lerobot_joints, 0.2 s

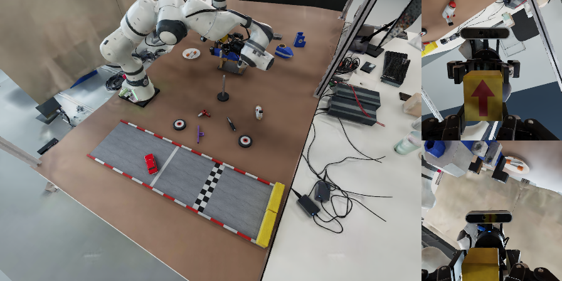R joints 6 51 24 -80 44 66 23, 361 -117 268, -93 36 -4, -31 -85 -43, 60. L joints -58 28 -25 -115 123 99 64, 342 -127 313, 94 -33 5, 28 86 42, 45. Camera 846 -1128 869, -28 48 -83, 87 49 -2
{"right_j1.pos": 5.8, "right_j2.pos": 50.8, "right_j3.pos": 24.1, "right_j4.pos": -80.0, "right_j5.pos": 44.2, "right_j6.pos": 65.7, "right_j7.pos": 23.0, "right_grip.pos": 68, "left_j1.pos": -58.0, "left_j2.pos": 28.1, "left_j3.pos": -24.7, "left_j4.pos": -114.8, "left_j5.pos": 122.6, "left_j6.pos": 99.2, "left_j7.pos": 64.0, "left_grip.pos": 51}

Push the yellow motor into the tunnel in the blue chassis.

{"right_j1.pos": 6.2, "right_j2.pos": 51.0, "right_j3.pos": 24.5, "right_j4.pos": -79.6, "right_j5.pos": 43.8, "right_j6.pos": 65.2, "right_j7.pos": 23.1, "right_grip.pos": 68, "left_j1.pos": -57.6, "left_j2.pos": 28.0, "left_j3.pos": -24.7, "left_j4.pos": -114.9, "left_j5.pos": 122.8, "left_j6.pos": 100.4, "left_j7.pos": 63.8, "left_grip.pos": 7}
